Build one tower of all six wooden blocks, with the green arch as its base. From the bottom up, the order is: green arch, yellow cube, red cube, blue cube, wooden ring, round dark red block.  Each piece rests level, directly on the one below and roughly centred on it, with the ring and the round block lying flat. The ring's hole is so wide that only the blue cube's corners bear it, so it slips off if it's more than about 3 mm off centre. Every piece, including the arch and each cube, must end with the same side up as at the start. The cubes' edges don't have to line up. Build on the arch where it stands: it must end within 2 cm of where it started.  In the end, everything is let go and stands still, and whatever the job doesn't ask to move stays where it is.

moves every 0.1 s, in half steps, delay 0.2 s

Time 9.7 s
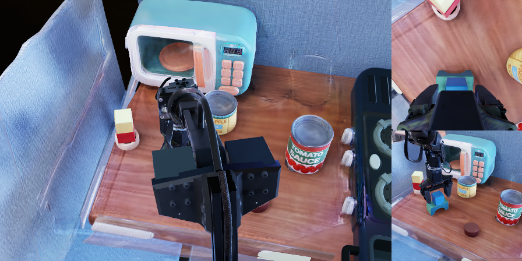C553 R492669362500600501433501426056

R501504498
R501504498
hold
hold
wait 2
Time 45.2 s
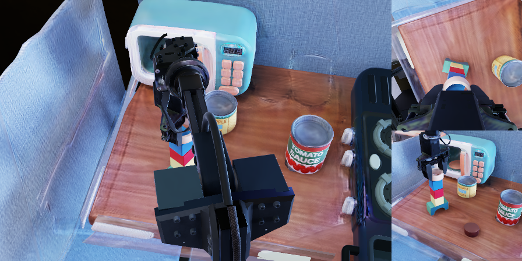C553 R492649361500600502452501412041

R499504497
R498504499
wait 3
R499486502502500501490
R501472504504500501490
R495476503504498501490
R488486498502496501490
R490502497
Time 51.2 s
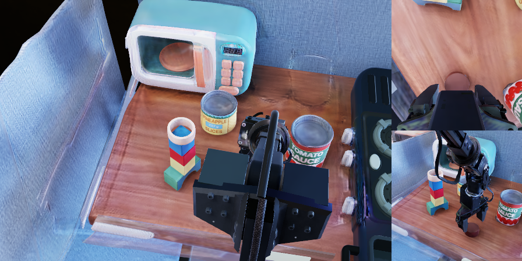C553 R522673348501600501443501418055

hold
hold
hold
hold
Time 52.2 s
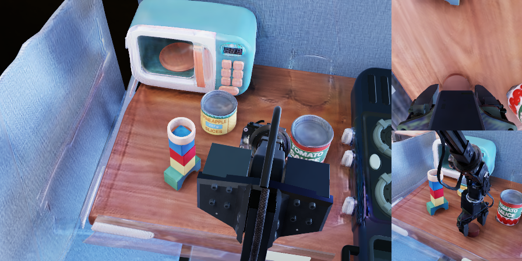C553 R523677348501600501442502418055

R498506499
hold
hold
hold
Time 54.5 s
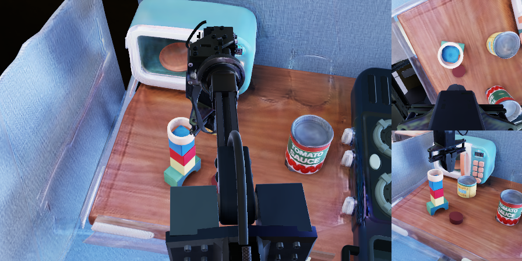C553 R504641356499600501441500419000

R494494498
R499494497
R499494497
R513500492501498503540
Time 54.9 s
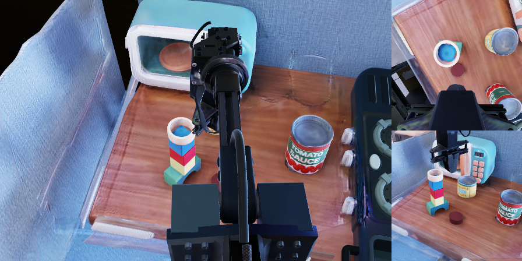C553 R504641357499600502440501420000

R528506486505496510540
R540522486515494524540
R547538486522494537526
R542544486523496539512
R533550490520498540500
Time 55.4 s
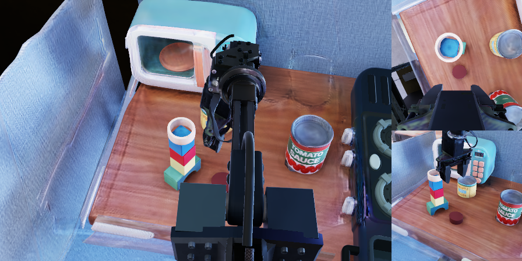C553 R507645355486599505447497415047

R521552492520496540500
R515552494520496540500
R502560492518494542500
R494564494517494544500
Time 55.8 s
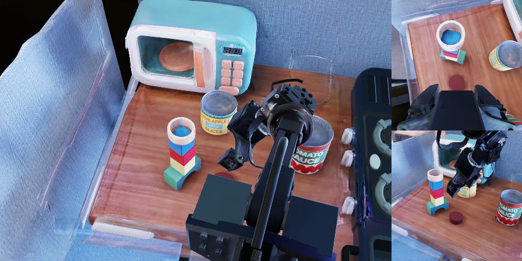C553 R511652354456587521456499410055

R484568499508498528500
R478572503499502508500
R479552501
R481534500
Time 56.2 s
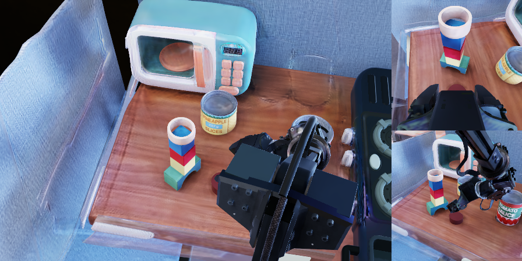C553 R510664354437572528459500409055

R489516501
R496508499
R501504498
hold
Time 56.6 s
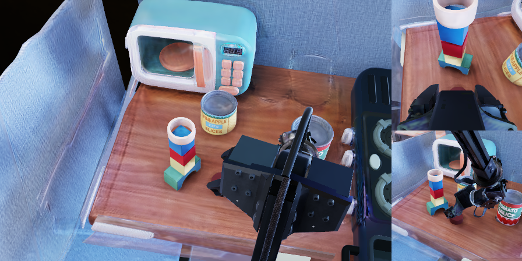C553 R508669354436572528459499409055

hold
hold
hold
hold
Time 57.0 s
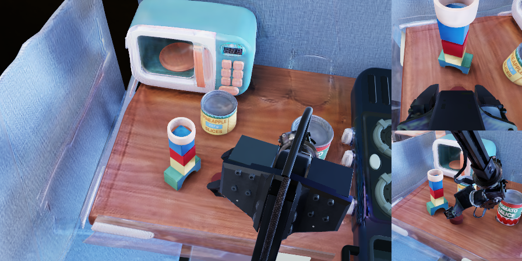C553 R508670354437572528459499409055

R508508507503500499500
R517516514505502497500
R513522511
R507522504
R508516502
R507512504
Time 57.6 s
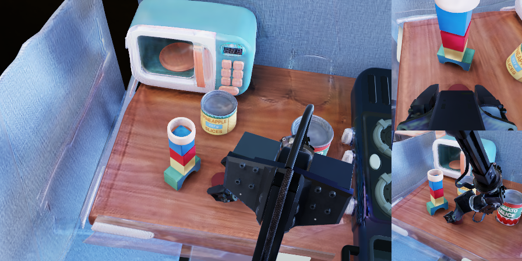C553 R508674354437572528460500408055

R507506504
R505500504
R506498506
R506498506
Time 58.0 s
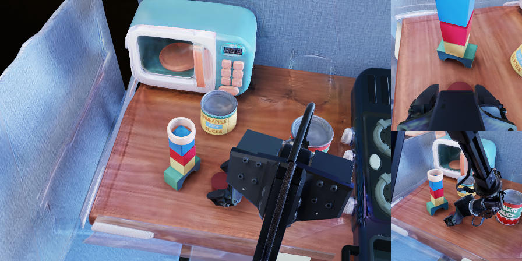C553 R508676354436572527460499408055

R506496506
R506496506
R505498504
R503498503
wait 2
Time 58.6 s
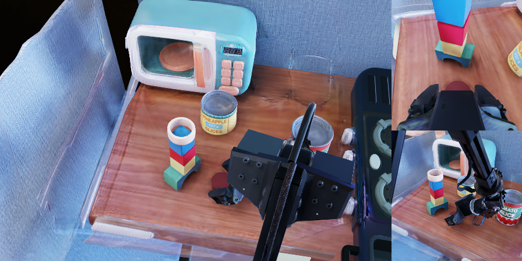C553 R508676354437572528459500409055

hold
R503502499
R500506500
R500504500
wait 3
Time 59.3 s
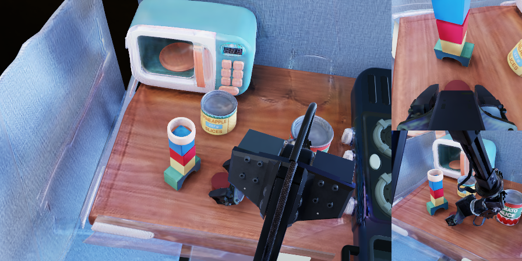C553 R509676355437572528459500409055

R500502500500500500460
R500502500500500500460
R500500500500500500460
R500500500500500500461
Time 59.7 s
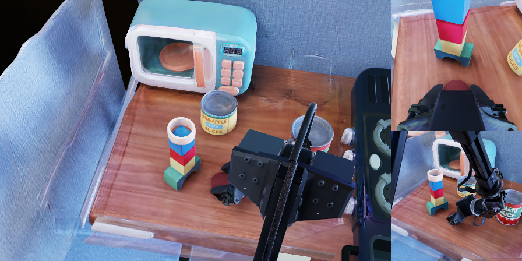C553 R509676355437572528459500409041

R500500500500500500461
R500500500500500500461
R497482491492506504490
R493464483485510508490
R504460489467546519490
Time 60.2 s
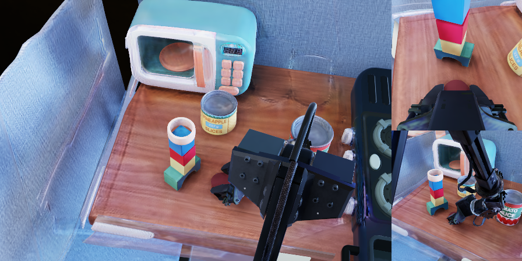C553 R509676355437572528458499409040

R517462499452582524490
R521470494446590529490
R521476492447586533490
R524484491448588536490
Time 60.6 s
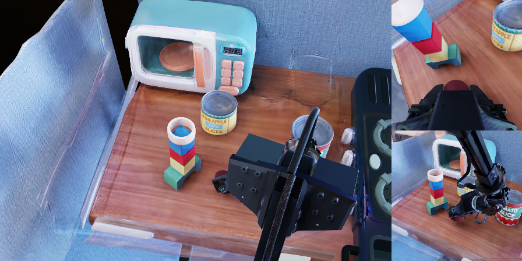C553 R510671355439572533428466439040

R524488491448590538490
R523490488448588542490
R524492491452588543490
R523494488452590545490
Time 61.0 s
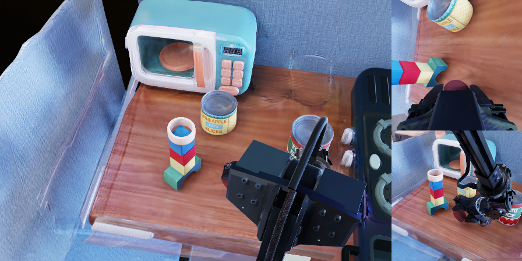C553 R515668357444571542426434514040

R523494488453590548490
R523496488457588549490
R522496490459588550490
R523498488458588551490
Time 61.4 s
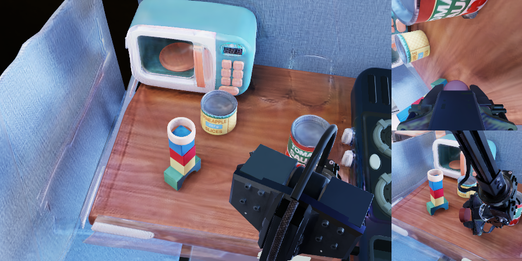C553 R522669356450570551483435574040

R523500488462586553490
R523508487463586555490
R522520484462588557490
R518530485470570547490
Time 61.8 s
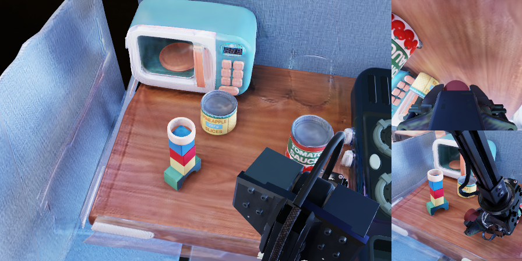C553 R529671354459570559556469577040

R510538489480550536490
R509530497491524516490
R506520502497504501490
R505506504
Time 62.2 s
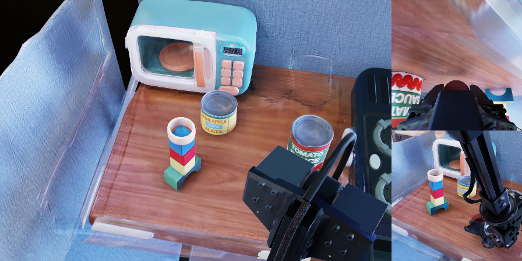C553 R533676352467569565589500546040

hold
hold
hold
R497502497
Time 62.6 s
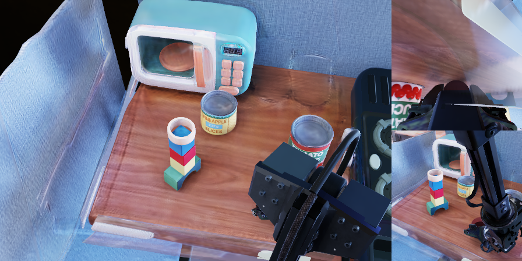C553 R534678351467569564590501544040

hold
hold
R500500500500500500517
R500500500502500501517
R500500500500500500514
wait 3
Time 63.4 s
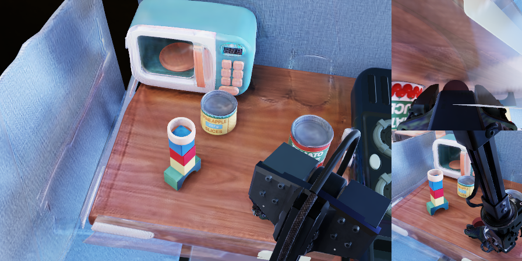C553 R534678351468569564590501544055

hold
R496482494
R493464489497498501500
R498450499494498494500
R502438513492496485500
R502448513476496475500
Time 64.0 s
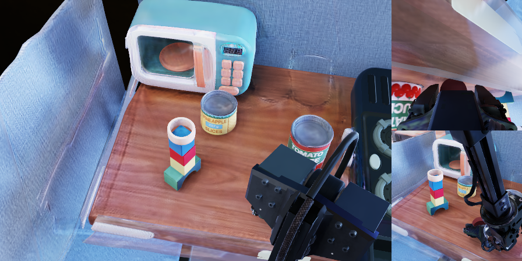C553 R533676350466571562590505543055

R499462510461496470500
R492472510454492468500
R488482504448490472500
R485482506448490472500
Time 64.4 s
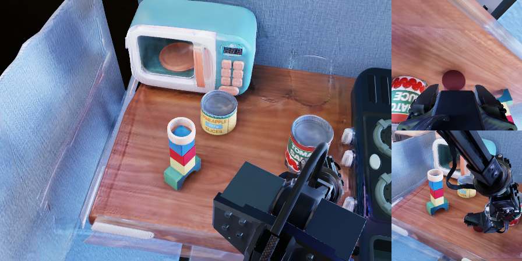C553 R535670348478589539592505540055

R487482506447492470500
R488482511447492470500
R486490510444492471500
R486496510442494471500
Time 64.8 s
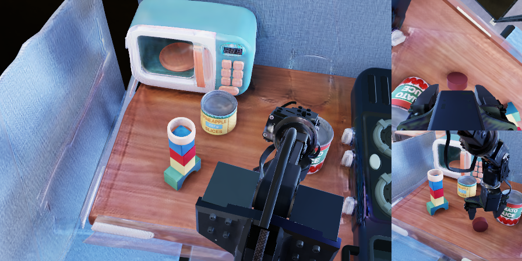C553 R535663350499600503591500541055

R486500512442496471500
R486508512442496471500
R486514512444496471500
R489518507455496477500
